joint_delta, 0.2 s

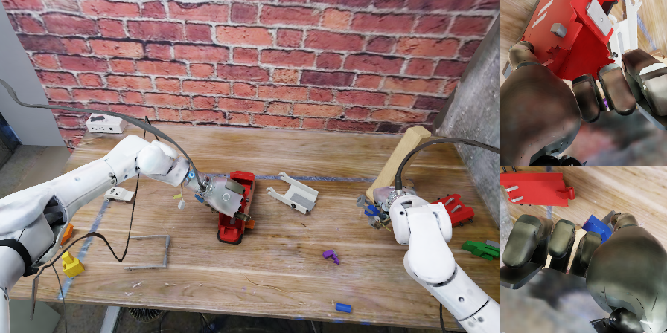R joints -49 -59 -18 -126 -55 -37 61, 538 -335 151, 6 -7 -100, -95 29 -8, 26, tips 0 -143 245, 1 -178 247, 12 -136 156, 36 -137 150, 50 -146 133. L joints -14 38 83 -68 105 -45 44, 589 69 79, 49 -7 -87, -13 -99 1, 73, tips -49 131 231, -50 220 227, -16 150 130, 6 152 125, 21 163 111. Camera 35 -25 880, 68 4 -74, 7 -100 0

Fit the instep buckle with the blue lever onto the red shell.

R529528487501527485478474i500500500r500500500 L500500500500500500500457t500500500i500500500m500500500r500500500
